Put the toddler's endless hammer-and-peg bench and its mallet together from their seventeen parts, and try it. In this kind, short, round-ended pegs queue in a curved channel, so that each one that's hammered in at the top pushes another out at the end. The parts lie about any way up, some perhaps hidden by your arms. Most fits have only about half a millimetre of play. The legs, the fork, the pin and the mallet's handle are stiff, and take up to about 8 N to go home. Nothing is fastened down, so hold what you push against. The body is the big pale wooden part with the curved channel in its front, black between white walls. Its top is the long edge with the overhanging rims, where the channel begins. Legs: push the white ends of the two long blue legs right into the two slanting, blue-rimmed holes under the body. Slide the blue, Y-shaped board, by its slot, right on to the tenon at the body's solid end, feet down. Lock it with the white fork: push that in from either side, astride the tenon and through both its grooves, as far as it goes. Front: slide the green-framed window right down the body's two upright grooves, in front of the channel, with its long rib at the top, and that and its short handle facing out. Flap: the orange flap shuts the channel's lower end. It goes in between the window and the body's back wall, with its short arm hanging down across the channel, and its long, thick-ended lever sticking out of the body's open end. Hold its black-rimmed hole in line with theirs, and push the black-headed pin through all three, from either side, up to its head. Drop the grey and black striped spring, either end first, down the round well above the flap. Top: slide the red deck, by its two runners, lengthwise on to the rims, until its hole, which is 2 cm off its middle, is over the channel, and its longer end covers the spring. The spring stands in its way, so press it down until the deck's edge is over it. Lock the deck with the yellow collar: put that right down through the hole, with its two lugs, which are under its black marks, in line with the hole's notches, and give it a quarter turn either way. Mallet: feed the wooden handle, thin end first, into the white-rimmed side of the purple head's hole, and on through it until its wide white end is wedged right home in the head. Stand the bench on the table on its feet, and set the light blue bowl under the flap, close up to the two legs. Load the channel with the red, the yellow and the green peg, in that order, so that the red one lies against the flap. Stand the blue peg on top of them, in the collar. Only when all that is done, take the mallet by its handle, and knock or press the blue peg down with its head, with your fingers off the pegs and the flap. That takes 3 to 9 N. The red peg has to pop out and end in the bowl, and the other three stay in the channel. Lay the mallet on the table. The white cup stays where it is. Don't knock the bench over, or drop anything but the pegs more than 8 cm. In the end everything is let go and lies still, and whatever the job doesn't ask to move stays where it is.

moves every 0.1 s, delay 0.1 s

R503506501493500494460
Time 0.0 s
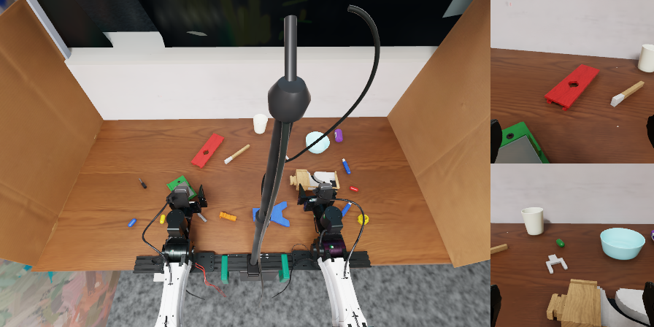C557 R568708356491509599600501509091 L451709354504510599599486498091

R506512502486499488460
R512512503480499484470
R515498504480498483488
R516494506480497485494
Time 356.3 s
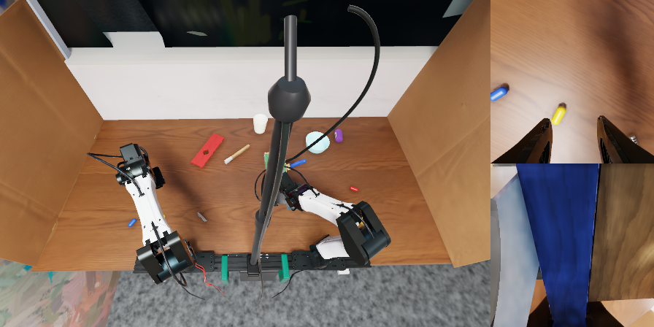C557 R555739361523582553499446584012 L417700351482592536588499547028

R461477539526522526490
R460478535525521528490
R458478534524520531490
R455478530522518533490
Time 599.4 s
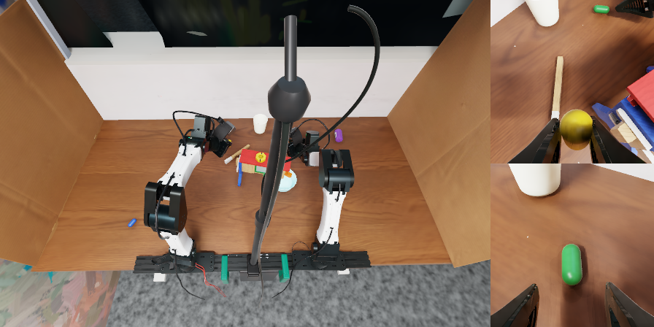C557 R556742433453550573584501554041 L493697398557563553567502426017

L574446467511515485490
L566470464504511488490
L557494461498508491490
L535513469496505495490
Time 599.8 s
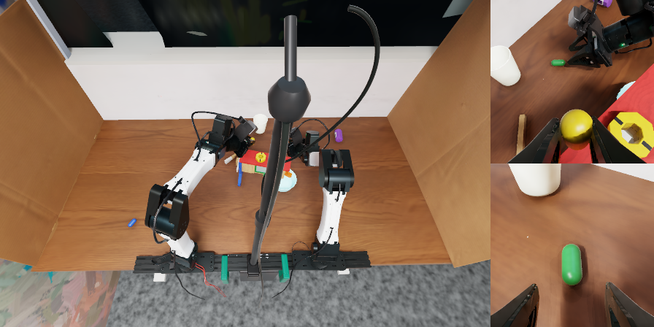C557 R556742433453550573584501554041 L516692390570553549556502417017

L521519477498505497490
L510507486500503497490
L506497490501503498490
L507489492501503497490
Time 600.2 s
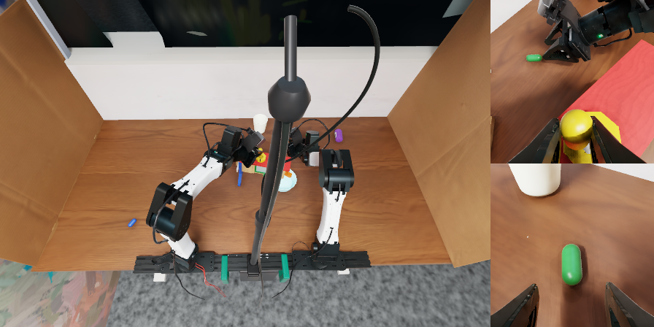C557 R556742433453550573584501554041 L520699387571553547555500416017

L506489491501503498490
L506489491501503498490
L506489491501503498490
L506489492501503498490
L504489493501502498490
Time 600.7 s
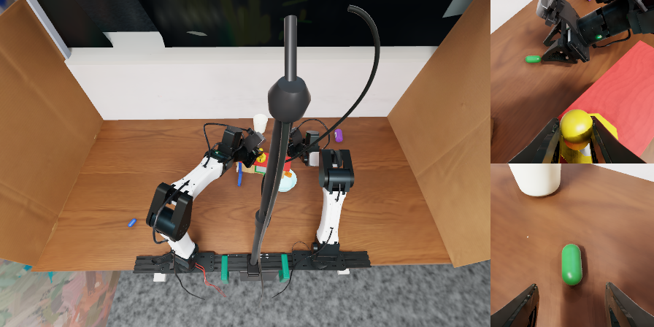C557 R556742433453550573584501554041 L521699386572553546554500416017

L502489495
L501490496
L501494497
L501498498
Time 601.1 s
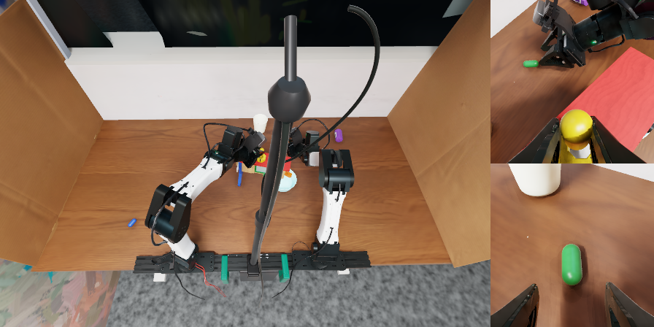C557 R556742433453550573584501554041 L521696385573551546553500415017

hold
hold
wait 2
L499504500499500501490
L498508499
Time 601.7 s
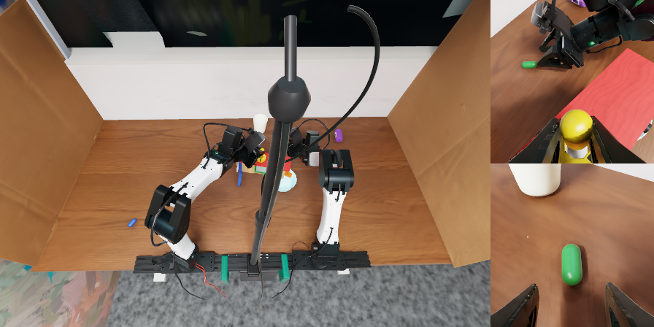C557 R556742433453550573584501554041 L521696385573551545553500415017

L498507499
L499506500
L499503501
L500502501
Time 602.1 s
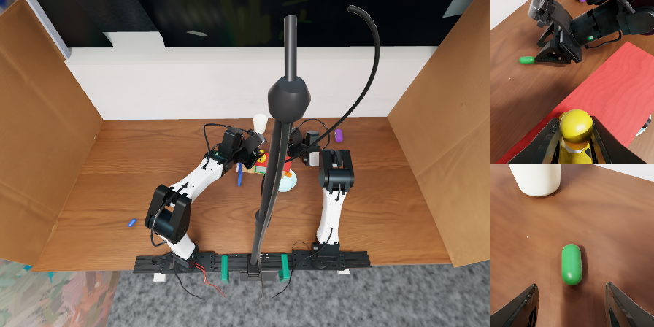C557 R556742433453550573584501554041 L521698384572553544553499415017

L499502501
L500501502
hold
hold
hold
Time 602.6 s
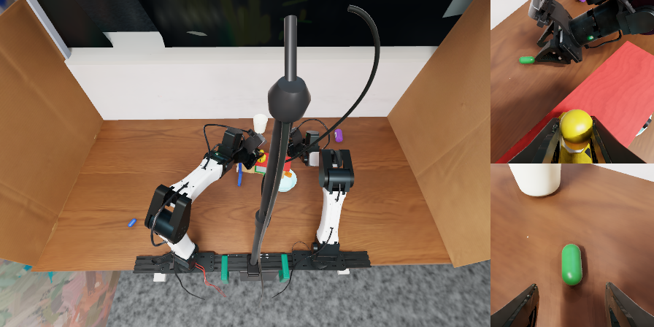C557 R556742433453550573584501554041 L521698384573552545553499415017

hold
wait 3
L499505501
L499509501
L499514500500500502490
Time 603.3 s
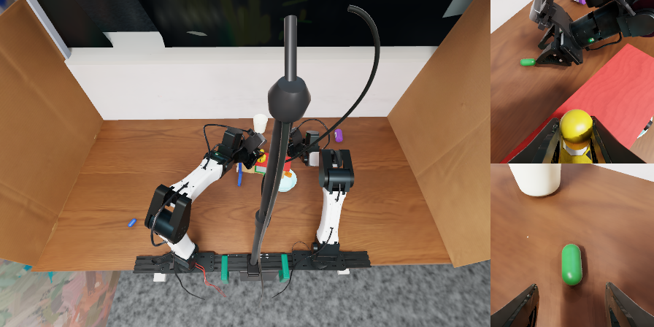C557 R556742433453550573584501554041 L521698384573551545553500415017

L499518500
L499514501
L499512501
L499510501
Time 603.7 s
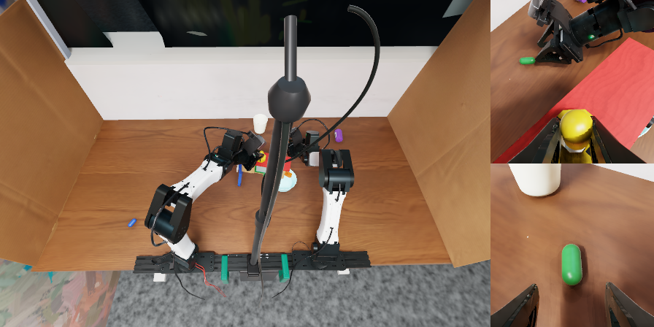C557 R556742433453550573584501554041 L521700384573551545553500415017

L499510501
L499509502
L499509502
L499509502
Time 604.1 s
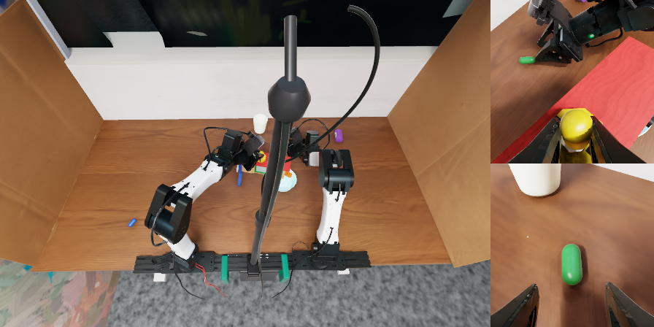C557 R556742433453550573584501554041 L521700384573551545553500415017

L499508501
L499505501
hold
L500502500
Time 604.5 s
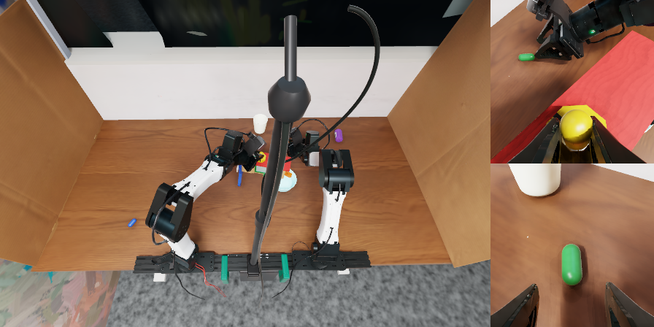C557 R556742433453550573584501554041 L521702384572552545553500415017

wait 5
L500501500500500500516
L500502500500500500516
L500502500500500500512
hold
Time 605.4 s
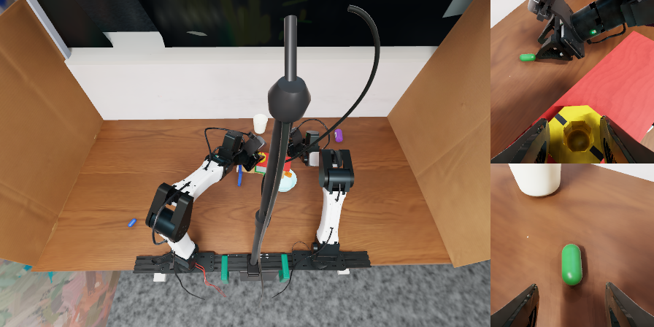C557 R556742433453550573584501554041 L521702385572552545553501415032

hold
hold
R506492494501499499500 L492487495
R512484488501498499500 L485471491
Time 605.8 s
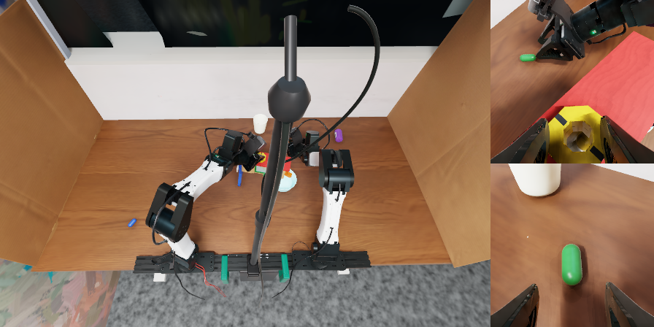C557 R556742433453550573584501554041 L521702385572552546553501415032

R505492495 L465464496497492501500
R497497506 L448460506497485501500
R497496509 L433460517498477500500
R500496508 L426459521499472500500
